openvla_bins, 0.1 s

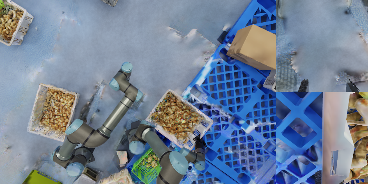R 538 386 1517, 29 -49 82, -80 -59 -7, 16. L -124 -50 1408, -18 35 92, -81 -58 7, 48. Camera 1749, 1 13 -99

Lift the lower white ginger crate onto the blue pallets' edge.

129 129 128 128 128 128 0 128 128 128 128 128 128 139
